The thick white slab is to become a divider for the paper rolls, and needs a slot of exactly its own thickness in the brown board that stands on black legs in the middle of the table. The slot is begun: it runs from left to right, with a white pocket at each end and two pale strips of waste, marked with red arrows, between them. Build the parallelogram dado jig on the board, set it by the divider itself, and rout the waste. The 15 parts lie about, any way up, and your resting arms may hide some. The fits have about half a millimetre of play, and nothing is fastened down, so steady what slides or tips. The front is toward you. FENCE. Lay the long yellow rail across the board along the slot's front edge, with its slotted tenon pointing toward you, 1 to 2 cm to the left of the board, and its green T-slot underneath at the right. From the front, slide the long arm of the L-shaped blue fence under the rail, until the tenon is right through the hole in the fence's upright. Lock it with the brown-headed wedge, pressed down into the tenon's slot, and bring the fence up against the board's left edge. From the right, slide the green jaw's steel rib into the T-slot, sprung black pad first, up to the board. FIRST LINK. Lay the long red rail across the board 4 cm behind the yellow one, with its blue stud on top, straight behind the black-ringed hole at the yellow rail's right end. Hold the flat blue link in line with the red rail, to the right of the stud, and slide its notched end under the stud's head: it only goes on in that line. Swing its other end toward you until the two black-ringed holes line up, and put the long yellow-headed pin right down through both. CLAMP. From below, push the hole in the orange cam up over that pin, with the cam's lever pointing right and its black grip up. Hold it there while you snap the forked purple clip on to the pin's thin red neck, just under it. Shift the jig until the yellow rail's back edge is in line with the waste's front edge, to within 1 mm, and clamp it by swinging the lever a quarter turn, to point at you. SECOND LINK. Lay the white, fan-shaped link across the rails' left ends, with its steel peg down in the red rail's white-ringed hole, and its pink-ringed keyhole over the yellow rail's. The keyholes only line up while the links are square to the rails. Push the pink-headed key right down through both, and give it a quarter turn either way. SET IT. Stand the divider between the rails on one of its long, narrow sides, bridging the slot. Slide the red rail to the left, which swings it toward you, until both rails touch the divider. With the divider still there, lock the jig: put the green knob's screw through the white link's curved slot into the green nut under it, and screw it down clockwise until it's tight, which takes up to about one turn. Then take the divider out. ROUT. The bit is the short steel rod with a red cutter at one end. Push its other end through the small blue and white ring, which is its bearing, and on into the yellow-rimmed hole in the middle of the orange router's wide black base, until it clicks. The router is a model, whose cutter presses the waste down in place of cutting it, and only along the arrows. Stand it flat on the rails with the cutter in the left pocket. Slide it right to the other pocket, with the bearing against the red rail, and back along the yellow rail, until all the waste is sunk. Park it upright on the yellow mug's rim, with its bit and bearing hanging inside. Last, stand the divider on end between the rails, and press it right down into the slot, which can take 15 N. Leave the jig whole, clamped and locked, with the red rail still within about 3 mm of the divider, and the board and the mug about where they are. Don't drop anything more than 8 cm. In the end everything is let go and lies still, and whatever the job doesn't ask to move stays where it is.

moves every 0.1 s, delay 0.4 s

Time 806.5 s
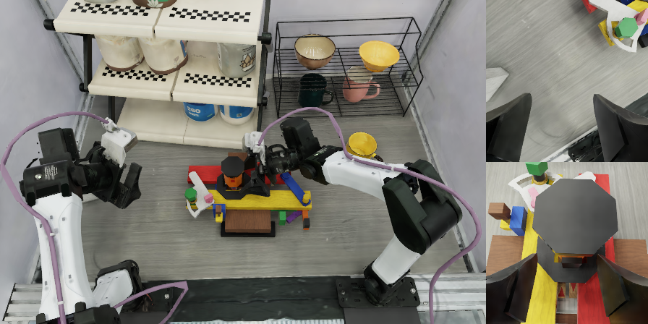C558 R495707361407537501500498600067 L432685347537574556585499447070

R491496511501505500500
R489497511501505500500
R491496511501504500500
R494494511501504500500
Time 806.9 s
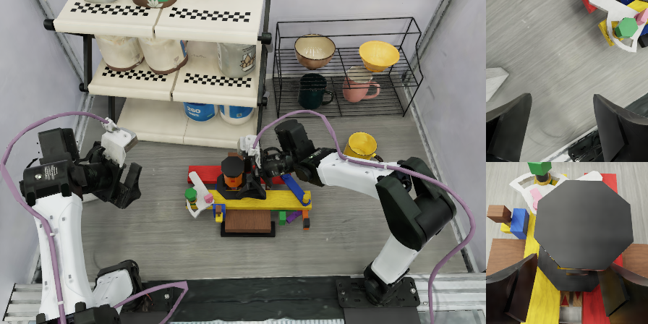C558 R493709360408538500499499600067 L432685347537574556585499447070

R495491511501504500500
R496490511502504501500
R496490511502504501500
R496490511502504501500
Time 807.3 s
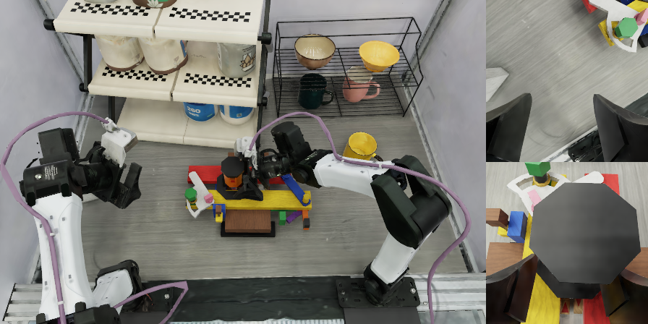C558 R491711360408539500500500600067 L432685347537574556585499447070

R496491510502504501500
R498493508501503500500
R499497504
hold
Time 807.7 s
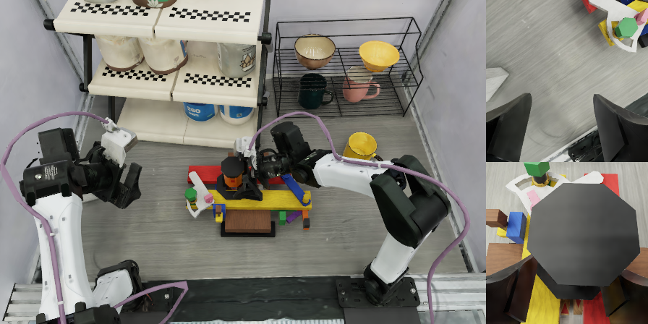C558 R491710361408539500500500600067 L432685347537574556585499447070

R501502500
R502503498
R501503498
R501503498
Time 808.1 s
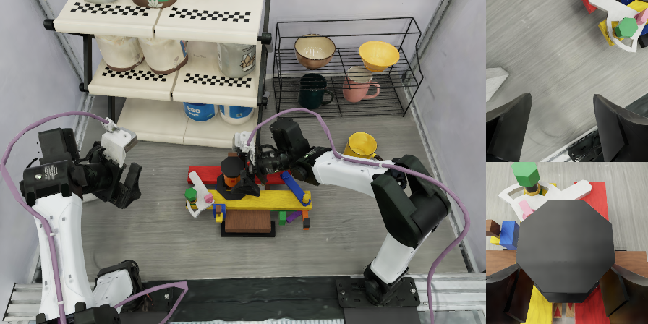C558 R490708363407538504503498600067 L432685347537574556585499447070

R501503498
R501502498
R501502499
hold
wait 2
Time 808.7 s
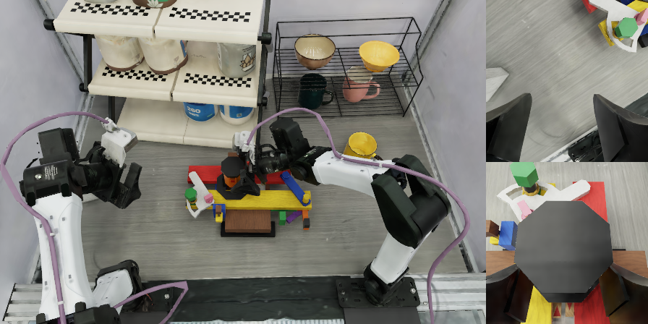C558 R490708363408538504504498600067 L432685347537574556585499447070

hold
hold
R500499500501500501460
R500499500500500501460
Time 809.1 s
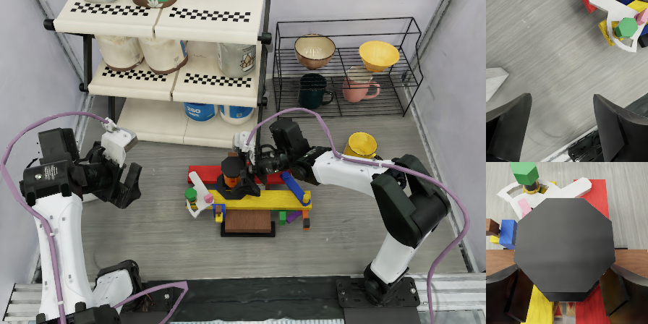C558 R490708363408539504504499600067 L432685347537574556585499447070

R500499500500500501460
R500499500501500501460
R500500500501500501460
R500499500501500501460
hold
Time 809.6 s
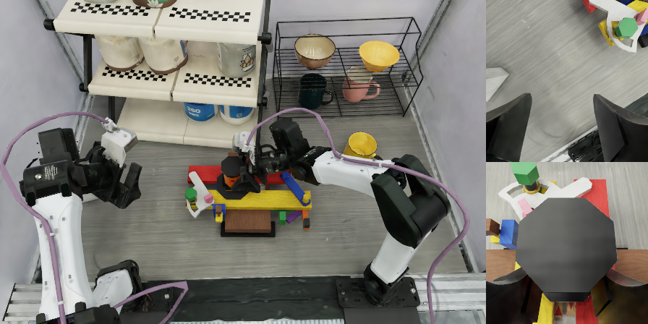C558 R490708363408539504504499600046 L432685347537574556585499447070

hold
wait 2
R500503502
R501505504500499500490
R501508506
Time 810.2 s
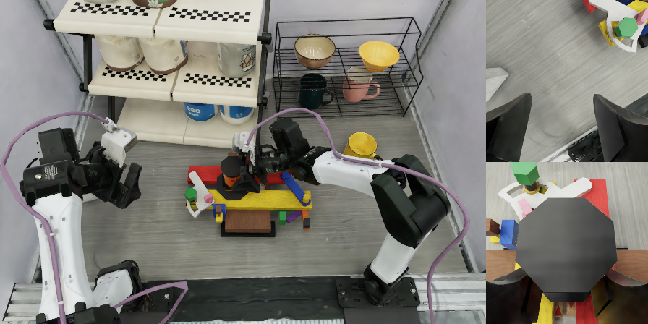C558 R490708363408538504504499600046 L432685347537574556585499447070

R501511508
R504509506
R509506505
R513507505
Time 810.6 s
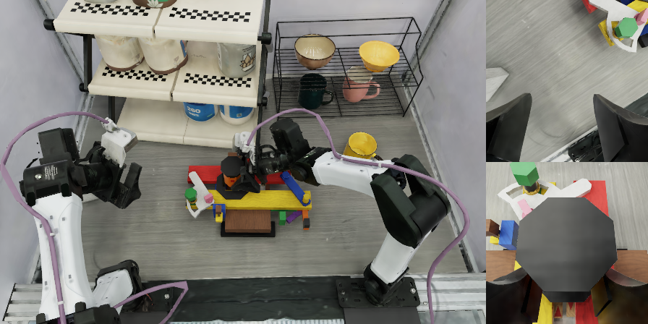C558 R490708363407538504504498600046 L432685347537574556585499447070

R517507505
R520507504
R522508502500501497490
R523508502500502496490
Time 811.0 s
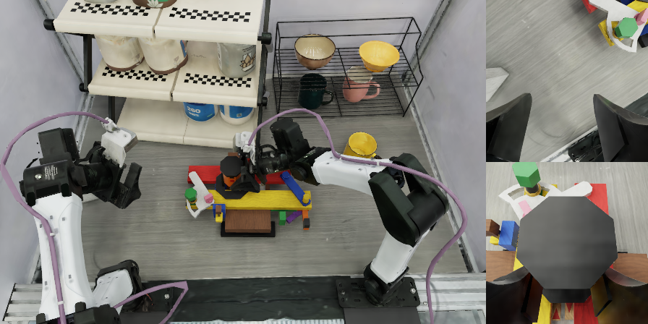C558 R490708363407536502502498600046 L432685347537574556585499447070

R524508502499502496490
R523509502499503495490
R523510503498503495490
R522511502498503494490
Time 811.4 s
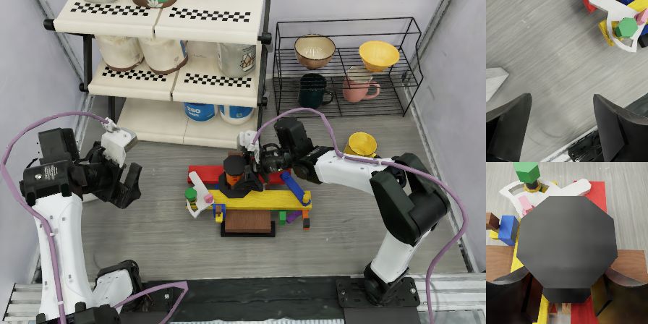C558 R492708364406534501500498600046 L432685347537574556585499447070

R522512502498503494490
R519512502498503494490
R518512502498503494490
R516512502498503494490
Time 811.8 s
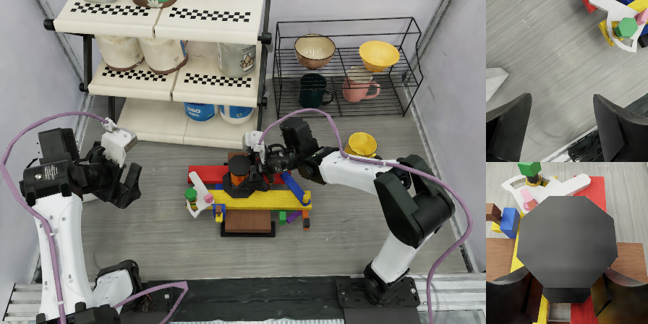C558 R495708364406534501500497600046 L432685347537574556585499447070

R516512502498503494490
R516512503498504494490
R516512503498504494490
R515512502497504494490
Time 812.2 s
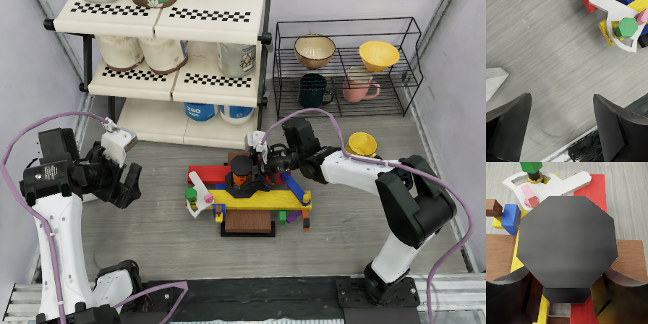C558 R496708364406534501500497600046 L432685347537574556585499447070

R512511502497503495490
R509511501497503495490
R505510501498502496490
R503510501498502496490
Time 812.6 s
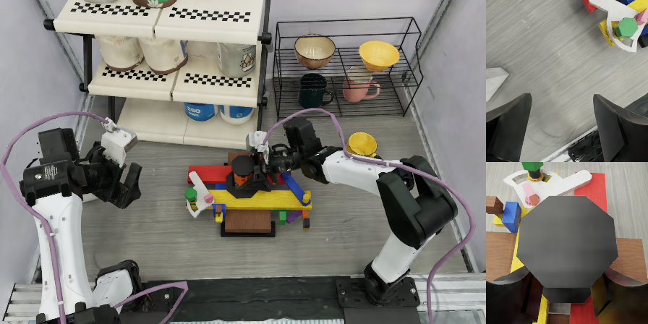C558 R497708364406534500499497600046 L432685347537574556585499447070

R503510501498502497490
R503509501498502497490
R503509501499502497490
R503509501498502497490
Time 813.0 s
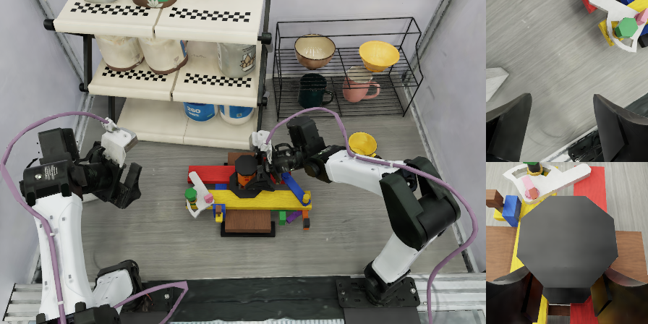C558 R499708364406535501500498600046 L432685347537574556585499447070

R502509501499502497490
R502509501499502497490
R502508502499502497490
R502509501499502497490
R502509501499502497490
R502509502499502497490
R506508502499502497490
R510507502499503498490
R513507502500503498490
R516507502500503498490
R517508502
R517508502
R518509502
R517509502499502499490
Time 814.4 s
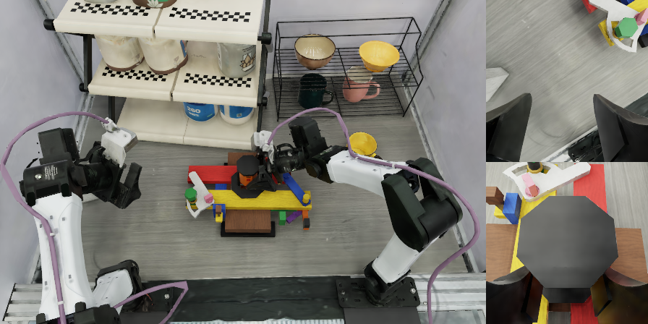C558 R500708364406535501501498600046 L432685347537574556585499447070

R516509503
R515509503
R513510503
R513510503
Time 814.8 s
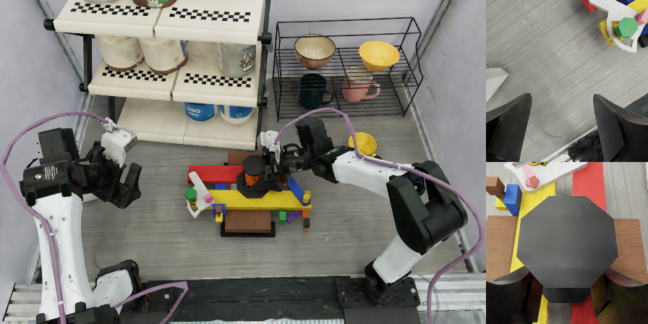C558 R504708364406535502501498600046 L432685347537574556585499447070

R514511503
R514512503499503498490
R511512503499503498490
R509512503499503498490
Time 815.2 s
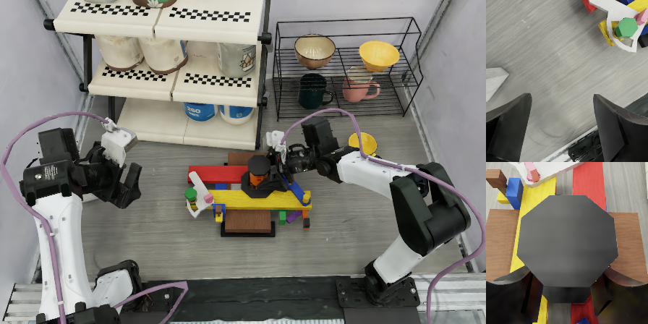C558 R507708364406534502501498600046 L432685347537574556585499447070

R507511503499503498490
R506512503499502498490
R505511504499502498490
R505511504499502498490
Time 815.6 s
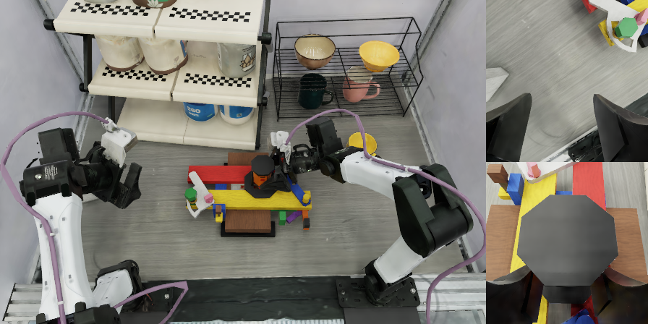C558 R509708364406534502501498600046 L432685347537574556585499447070

R505511504499502498490
R505511504499502498490
R505511504499502498490
R505511504499503497490
R504511504499503497490
R504511504499503497490
R505511504499503497490
R504510501499502498490
R503508498500502499490
R502508495
R501508493500502500490
R500508491
R498509488
R498509488
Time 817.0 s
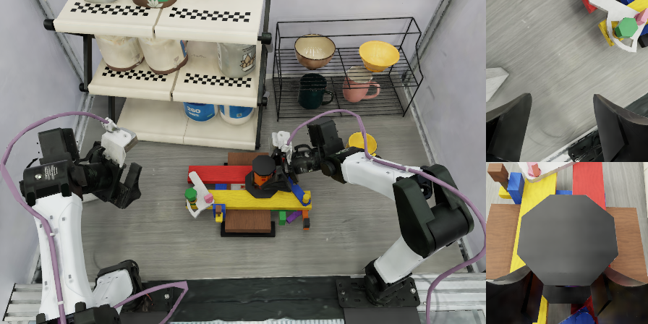C558 R510708364406533502501497600046 L432685347537574556585499447070

R497510487496500499490
R497512485495500498490
R496513484495500498490
R496513484494499497490
